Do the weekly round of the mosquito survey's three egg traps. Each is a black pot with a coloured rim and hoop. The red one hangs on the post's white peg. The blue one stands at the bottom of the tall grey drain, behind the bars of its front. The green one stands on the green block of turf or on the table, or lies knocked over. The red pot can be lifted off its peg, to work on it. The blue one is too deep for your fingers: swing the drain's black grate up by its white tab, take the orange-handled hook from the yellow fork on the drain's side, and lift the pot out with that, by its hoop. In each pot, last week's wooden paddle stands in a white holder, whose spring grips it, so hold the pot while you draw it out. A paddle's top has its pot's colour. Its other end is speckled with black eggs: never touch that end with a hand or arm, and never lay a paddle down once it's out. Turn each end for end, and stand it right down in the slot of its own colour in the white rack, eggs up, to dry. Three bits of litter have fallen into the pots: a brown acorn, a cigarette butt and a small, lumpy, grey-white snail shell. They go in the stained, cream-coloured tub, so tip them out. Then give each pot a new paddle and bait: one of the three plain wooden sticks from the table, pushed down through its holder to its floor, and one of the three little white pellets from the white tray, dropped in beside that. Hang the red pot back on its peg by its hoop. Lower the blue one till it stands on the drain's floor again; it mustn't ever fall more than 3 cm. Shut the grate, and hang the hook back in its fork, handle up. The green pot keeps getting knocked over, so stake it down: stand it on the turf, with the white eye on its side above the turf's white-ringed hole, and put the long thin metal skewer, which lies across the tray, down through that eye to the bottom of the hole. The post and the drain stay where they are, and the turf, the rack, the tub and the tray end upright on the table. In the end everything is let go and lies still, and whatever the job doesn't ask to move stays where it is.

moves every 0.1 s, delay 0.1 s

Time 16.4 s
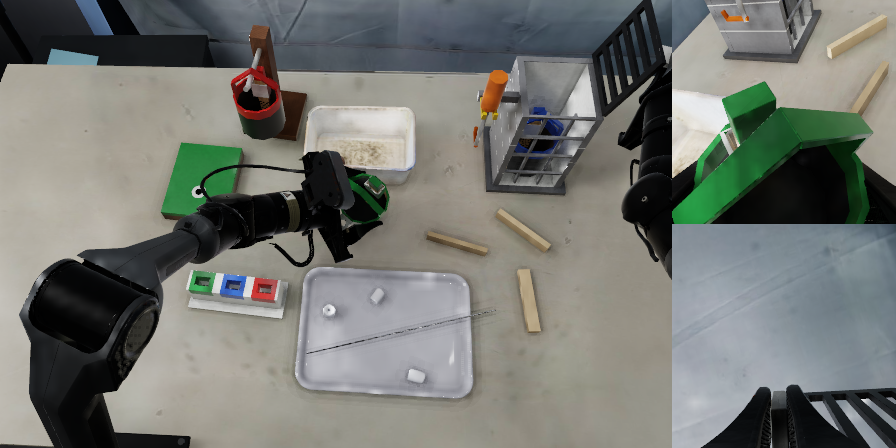C564 R605641373534508594473596501008 L513690350577553536529522407074

L498502489485494501490
L498500492487493501490
L498499494489493501490
L498504497490493501490
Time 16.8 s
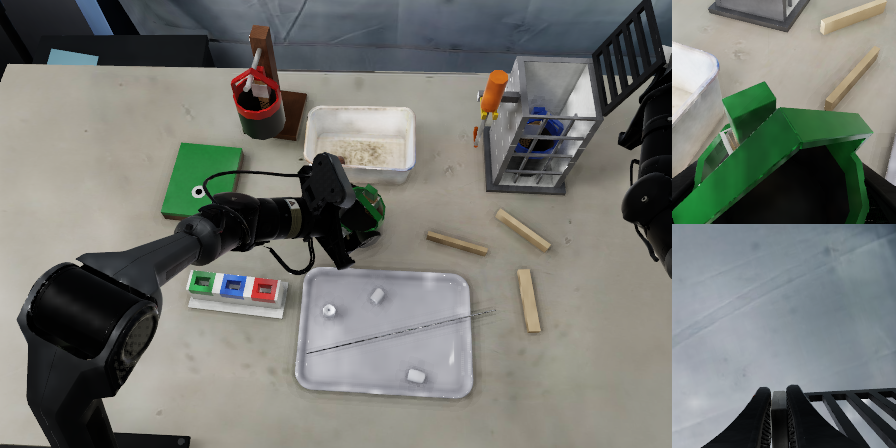C564 R605641373534508594473596501008 L511694348572561533537507407074

L499510498491493501490
L500512499495495500490
L502515499498498499490
L502513499
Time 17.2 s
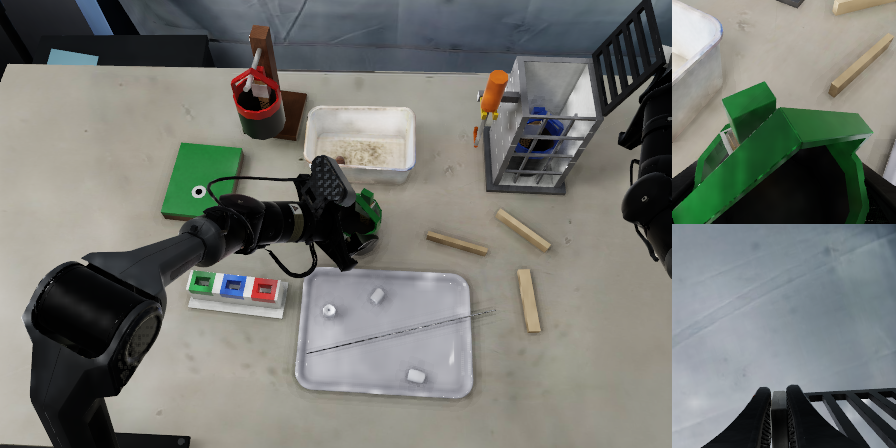C564 R605641373534508594473596501008 L510699348569565533543501410074

L503510498
L503503498
L502503496
L502503495
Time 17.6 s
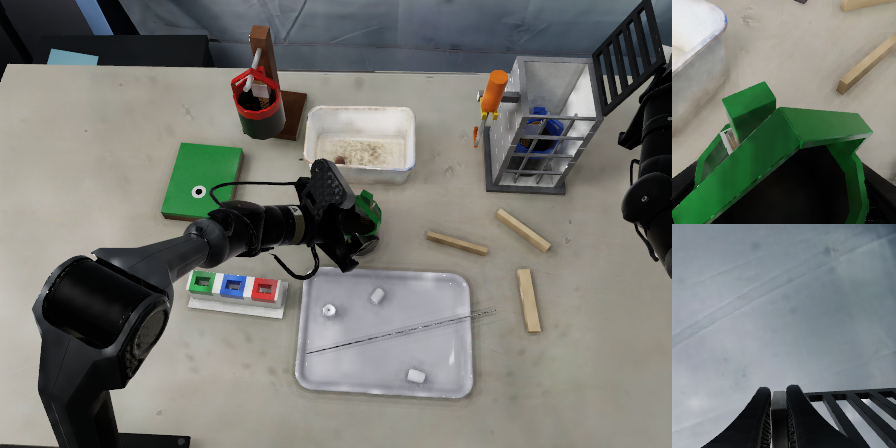C564 R605641373534508594473596501008 L510700349569564534544501410074

L502504495
L502503495
L502503495
L502504495
L502503495
L502504495
L502504495
L502503495
L502503495
L502504495
R500500500500500500516 L501502497499501500490
R500499500500501500516 L500500500500500500490
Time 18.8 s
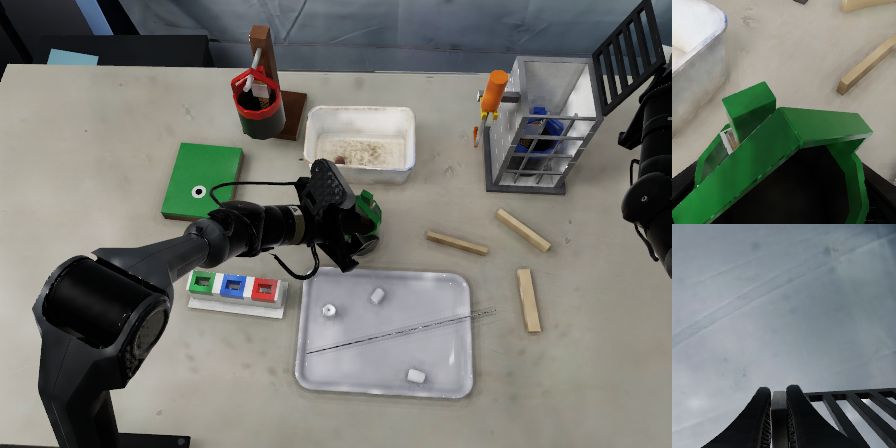C564 R604640373533508594473596502015 L510700349569564534544501410074

R502502499499501500509
R503505498
R499506484
R495506470
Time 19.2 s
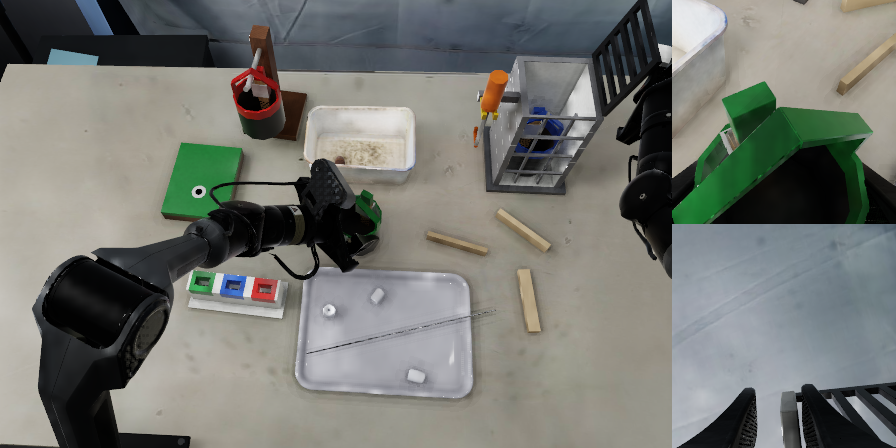C564 R603639373533506594473596503023 L510700349569564534544501410074

R491511468493499495500
R490516472490498490500
R486526484483494482500
R481536493477491477500
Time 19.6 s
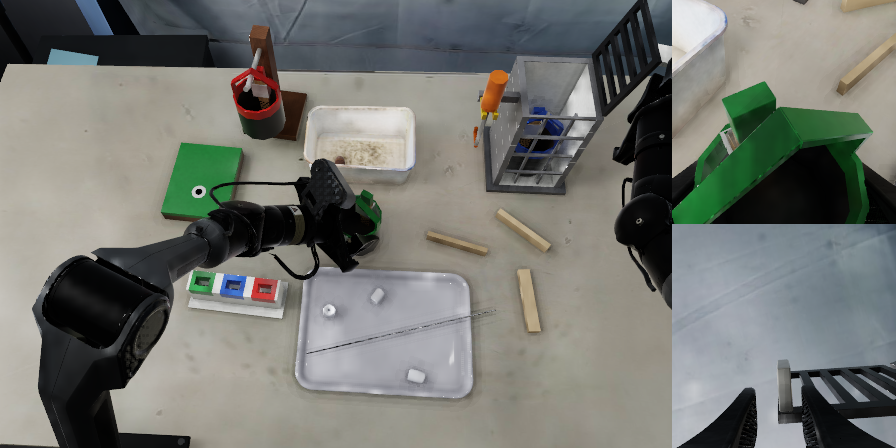C564 R599639366531509595482598497023 L510700349569564534544501410074

R475544497473486471500
R471547498471482468500
R467548498472477466500
R464548497473475466500
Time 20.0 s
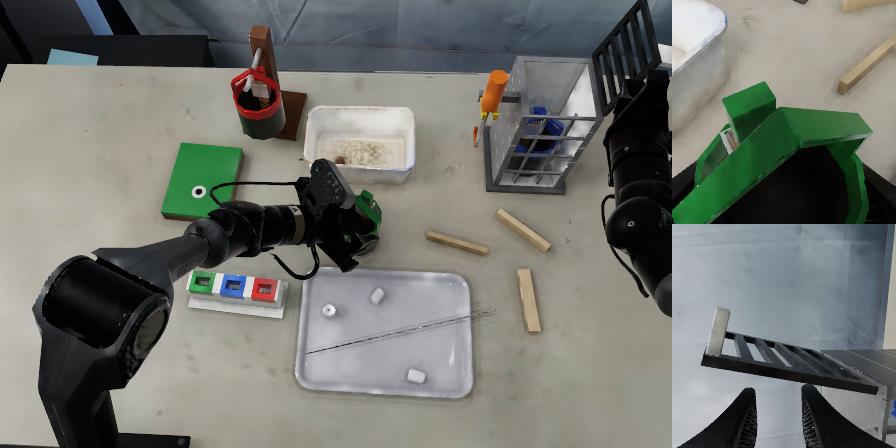C564 R590650365520527594518594470023 L510700349569564534544501410074

R462546495476472466500
R460543493478469466500
R459541490480467467500
R457539487482465467500
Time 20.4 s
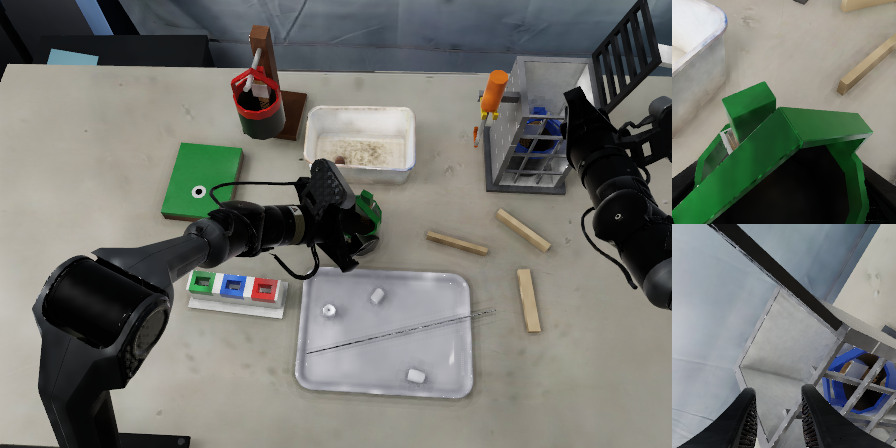C564 R577661365502545589560571463023 L510700349569564534544501410074

R456537484485462469500
R456535483488461470500
R454532481491458472500
R451529479493456474500
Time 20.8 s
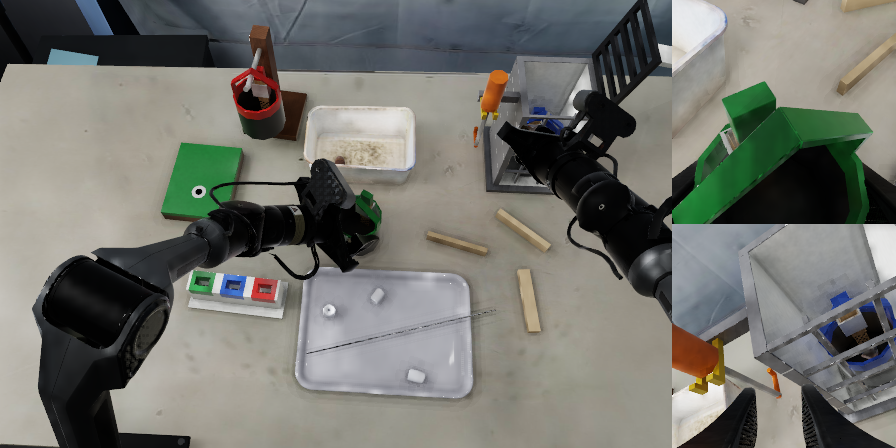C564 R565669363487557581588545483023 L510700349569564534544501410074

R450525477496456477500
R450523475498455479500
R448520474501454481500
R447518473502454483500
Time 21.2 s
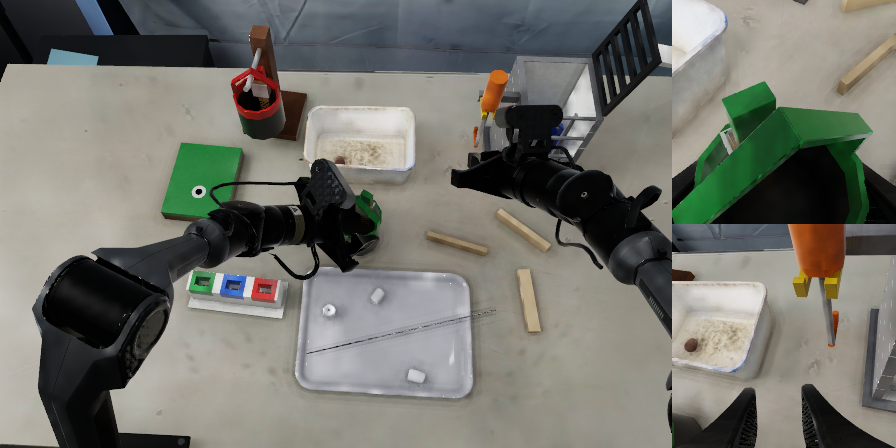C564 R547675358464567566593516534023 L510700349569564534544501410074

R446516473503456487500
R446514473504458489500
R450514477503465493500
R453513481502471496500
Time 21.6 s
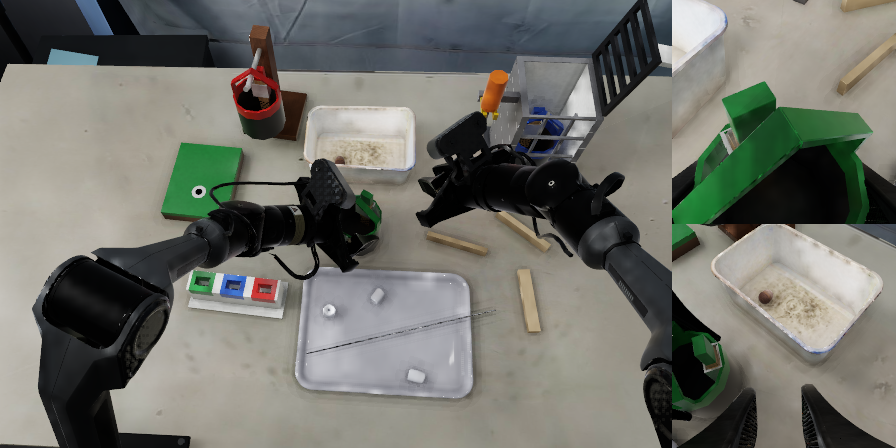C564 R528678353448570549568499573023 L510700349569564534544501410074

R462516489500482499500
R469519495498489500500
R477521499497494501500
R482520501497497502500
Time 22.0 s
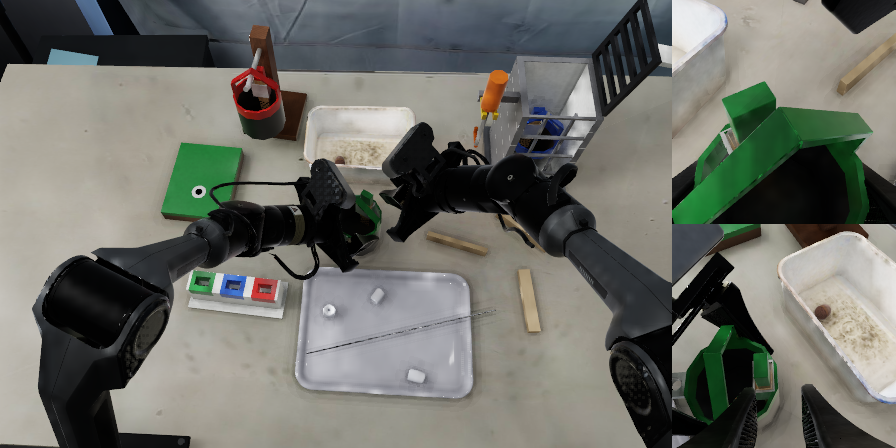C564 R516683353442571541555496584023 L510700349569564534544501410074

R491514501498499502500
R497507500
R501503499
R501502498
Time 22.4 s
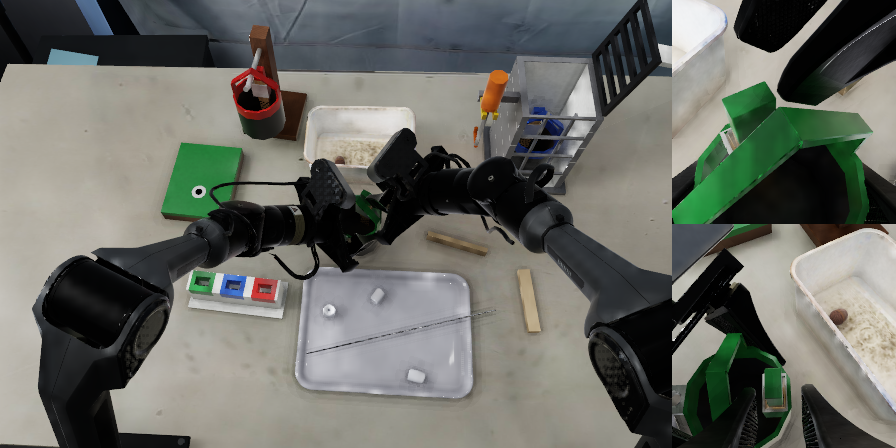C564 R513686354442570541554497584023 L510700349569564534544501410074

R501502497
R502503497
R502503497
R502503497
R502503497
R502503497
R502503497
R502503497
R502503497
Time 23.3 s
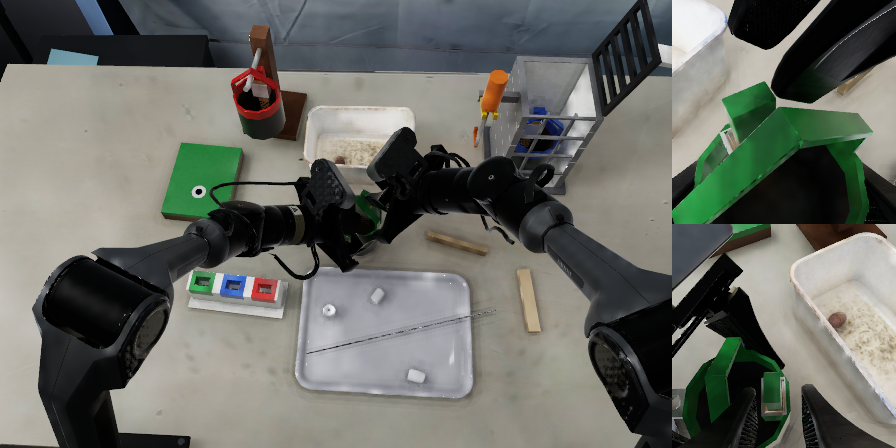C564 R513686354441570541554497584023 L510700349569564534544501410074

R503504497
R503504497
R503504497
R503504497
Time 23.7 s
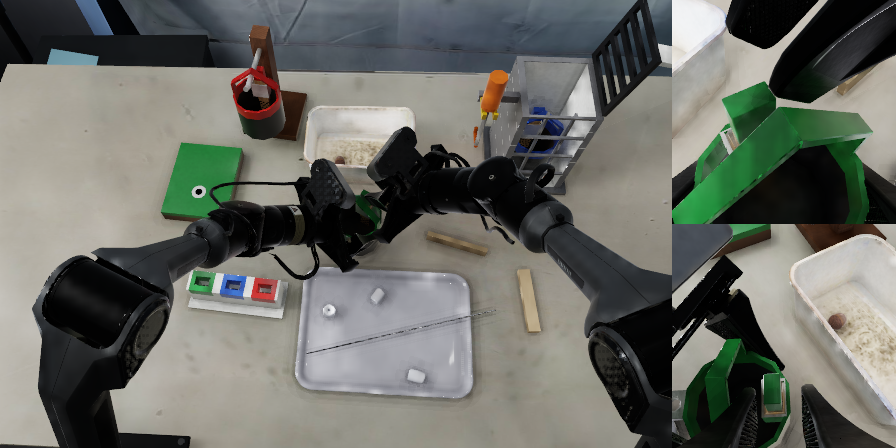C564 R513686354441570541555497584023 L510700349569564534544501410074

R503504497
R500507498
R496510499
R494510500
R492509501
R494505501
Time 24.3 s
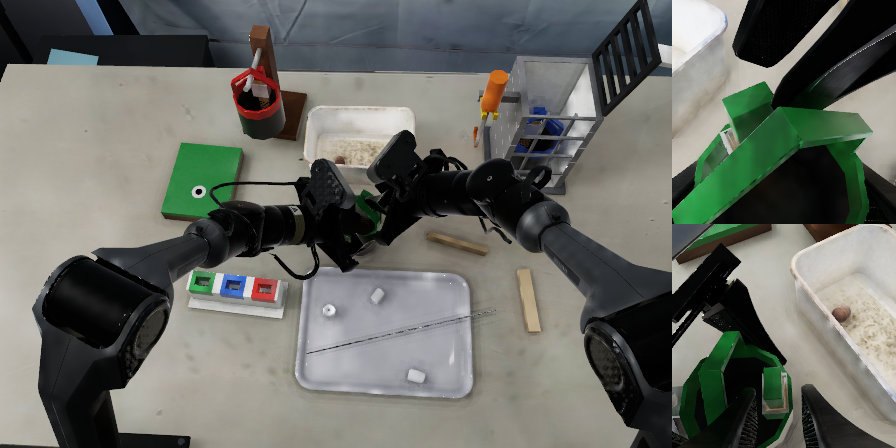C564 R512689354441570539555500584023 L510700349569564534544501410074

R493503503
R492502504
R493501504
R493501505
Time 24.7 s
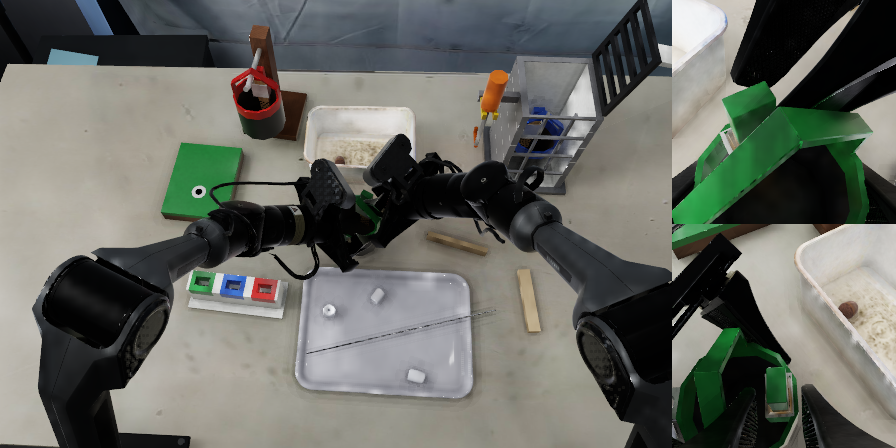C564 R511691354441571539555500584023 L510700349569564534544501410074

R491502505
R492501504
R493499502
R494498501
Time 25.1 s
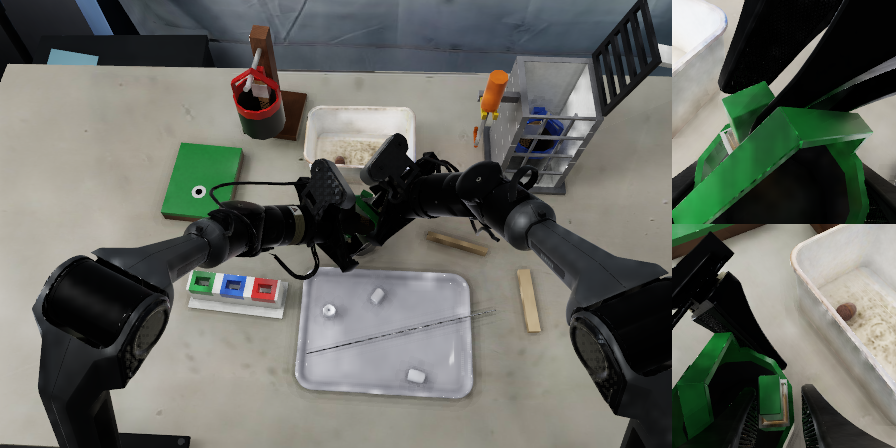C564 R511693355441571539555500583023 L510700349569564534544501410074

R494497500
R494497500
R494497500
R494497500
R494497500
R494497500
R495497500
R495498499
R497499499
R497499499
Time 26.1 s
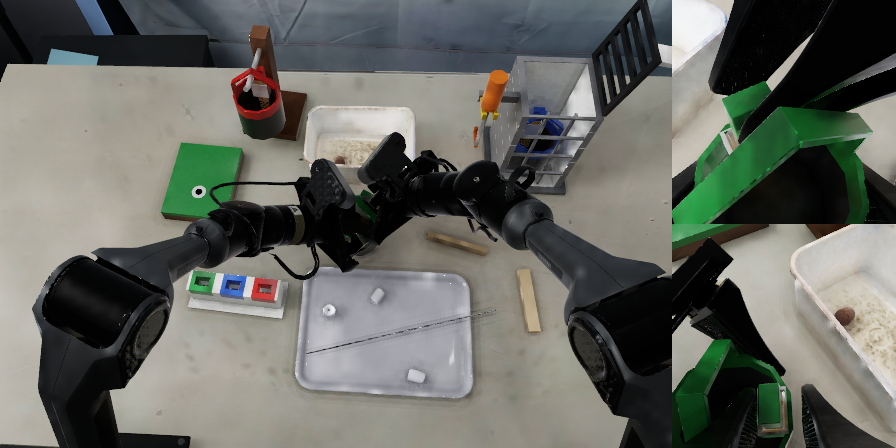C564 R510692356441570540555498583023 L510700349569564534544501410074

R498499499
R498499499
R497499499
R497499499
R498499499
R498499499
R498499499
R498499499
R498499499501499500477
R498499499501499500477
R499499500501500500490
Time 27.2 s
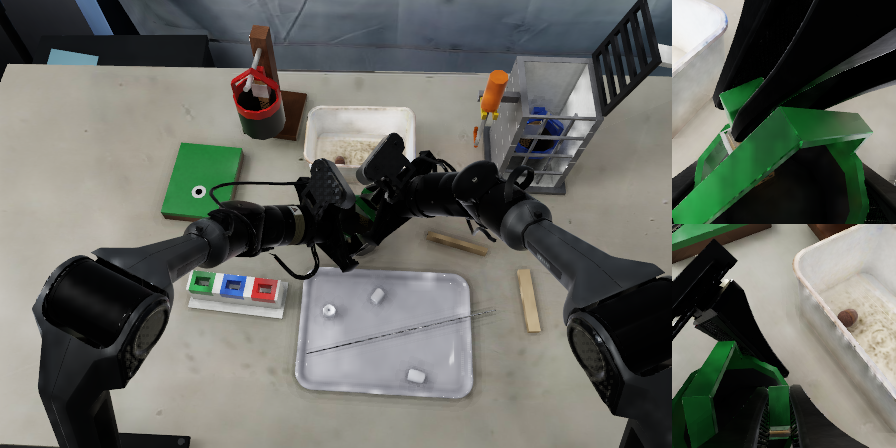C564 R509692355441570540554498584010 L510700349569564534544501410074

R500499500500500500492
R501499501500501500492
R501499501500501501492
hold
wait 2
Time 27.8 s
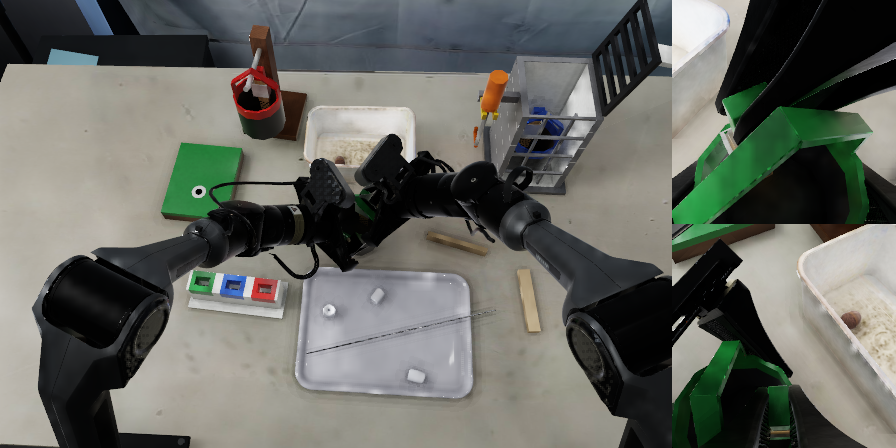C564 R509692355441570540554498584010 L510700349569564535544501410074

hold
R501491500
R501482500
R500474500
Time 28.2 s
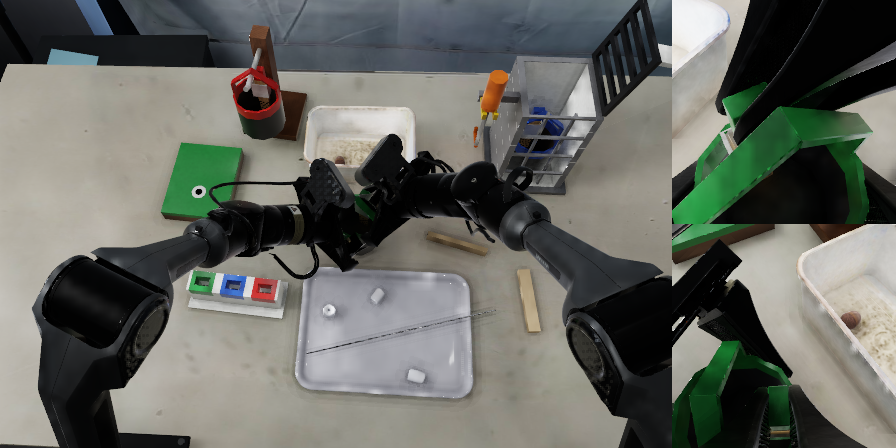C564 R509692355441571540555499584010 L510700349569563534543501410074

R500466500
R499460500
R499459500
R499460500
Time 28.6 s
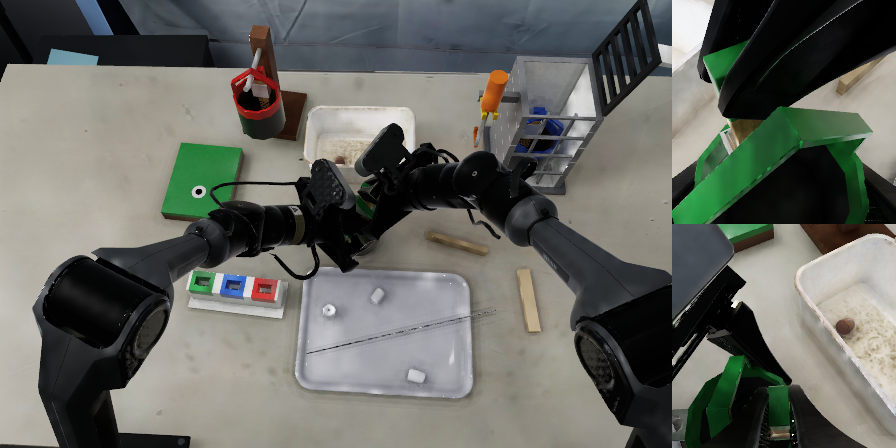C564 R509684355442571539555499584010 L510700349569563534543501410074

R500460500
R500462501
R500464501
R501475500
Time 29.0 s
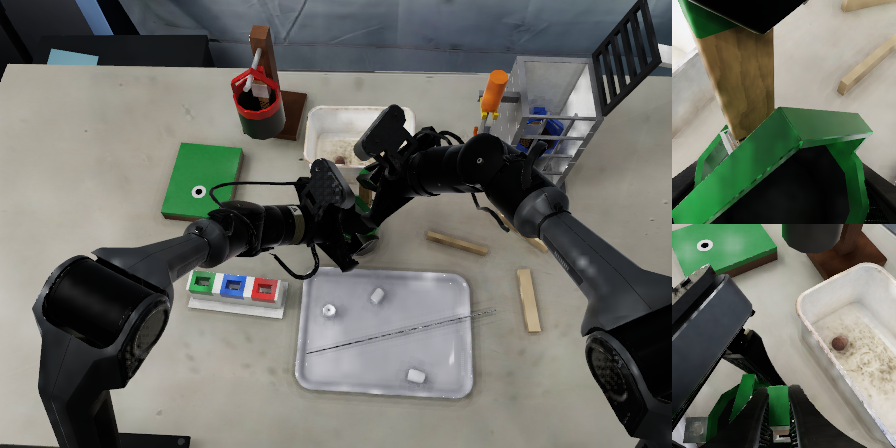C564 R508674355440570539554499584010 L510700349569564534544501410074

R502486500
R503493500
R503495500
R503495500
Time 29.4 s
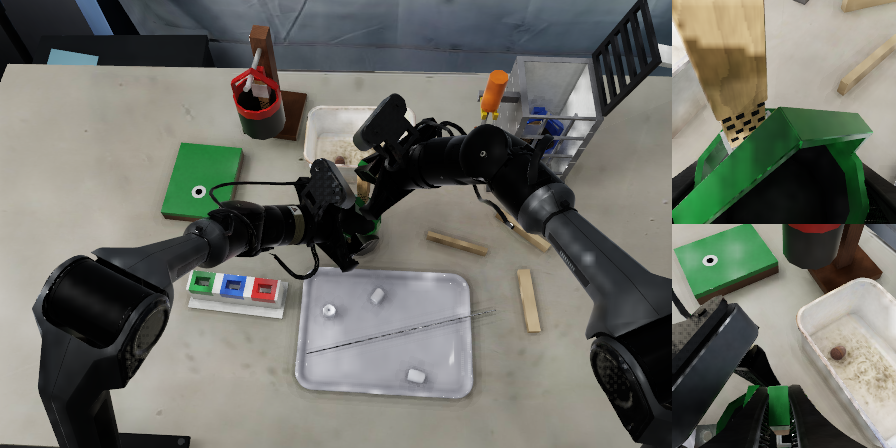C564 R508672355440570539555500584010 L510700349569564534544501410074

R503496501
R503495501
R503495500
R503495500
R503496501
R503496501
R503495500
R503495500
R503496500 L500500500500500500526
R503496501 L500500500500500500526
R503495501 L500500500500500500520
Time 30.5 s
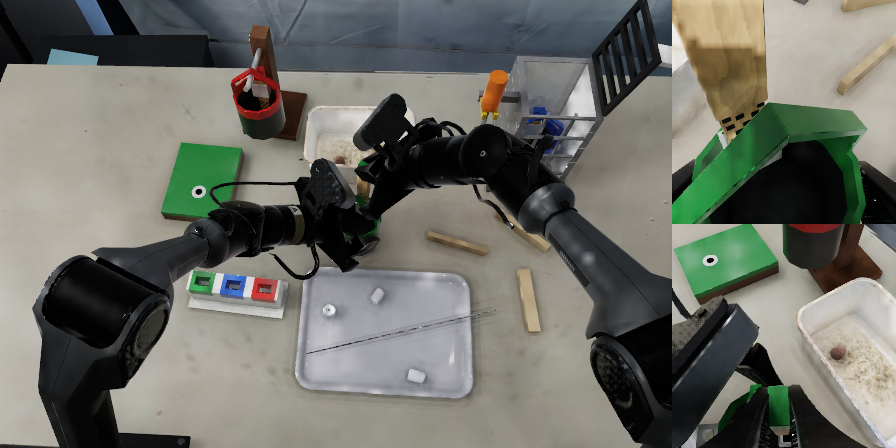C564 R508672355440570539555500584010 L510700349569564534544501410087

R503495500
R503495500
R503496501
R503495501
R503495500
R503495500
R506487505 L488490494
R508479510 L477480487
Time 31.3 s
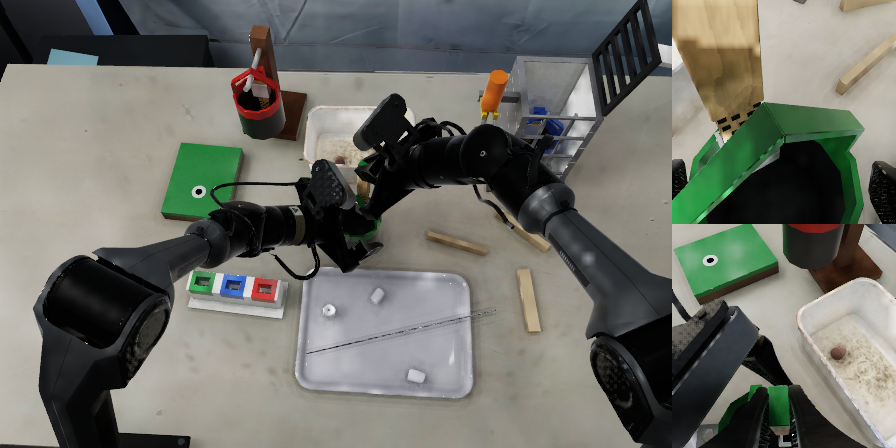C564 R508671355440570539554500584010 L510701348569564534543501410099

R507460507497503503492 L471464480500498494460
R505448501493506506492 L471452476500496488460
R501445491484514512492 L478440471499491477473
R499443483478520517492 L483432468499487468492
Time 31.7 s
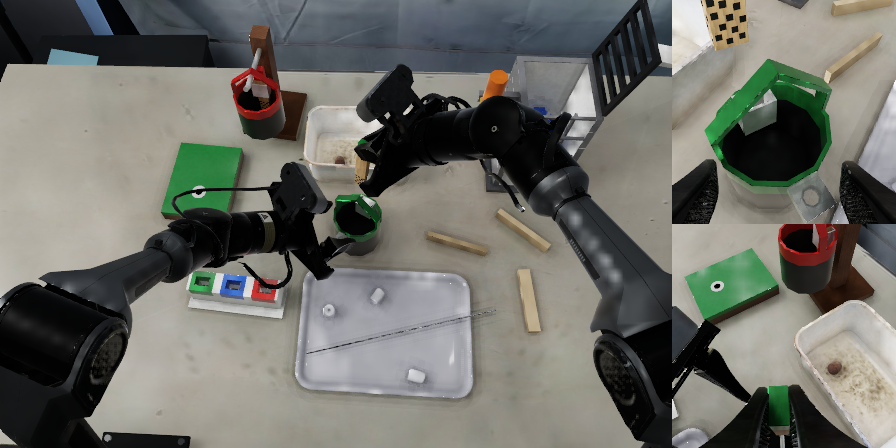C564 R507660357437568538557507582010 L500691342571561536546498411063

R498448480472524522492 L486424466499484461500
R496454478470525524492 L485418466500483457500
R495460478468524525492 L484417466500482457500
R494462478467523526492 L483418467500482457500
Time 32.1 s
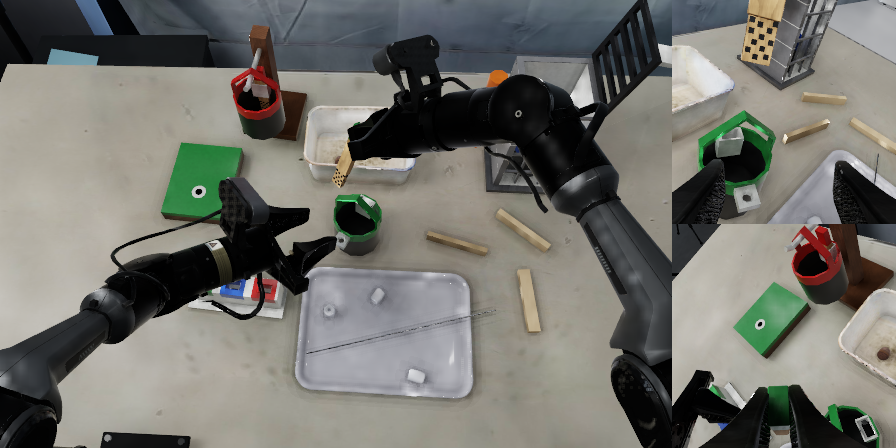C564 R505643349430561536570549553010 L493665329582527550557470423058

R494465477466522526492 L484426470500484461500
R494467476465521525492 L485433472500486464500
R495471476464519525492 L488445477500489470500
R494473475463518525492 L488455482499490475500
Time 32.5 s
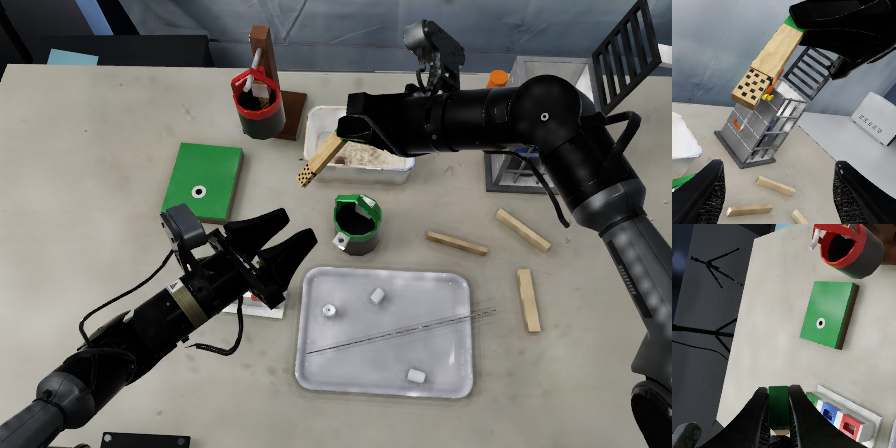C564 R501632342421551534558581511010 L488643320577497564553447434058

R494476476463516524492 L489466487499492481500
R495477477464515523492 L490471488499493485500
R497481480467512520492 L492476490500494487500
R497484482470510518492 L492478490500494489500
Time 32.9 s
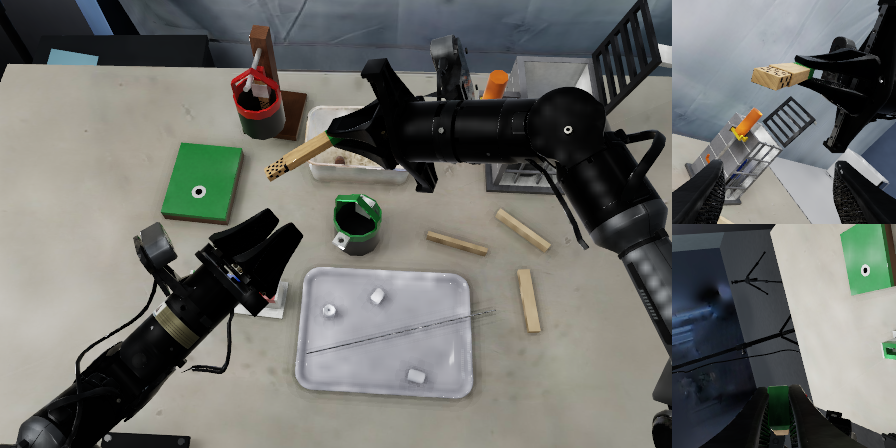C564 R498625334414541531532589469010 L485634316570485570547436440058

R498488485474509516492 L493480492501495490500
R499490486476507514492 L493482493501496491500
R499492489480506512492 L495484496501496493500
R500494492483505510492 L497484497501497494500
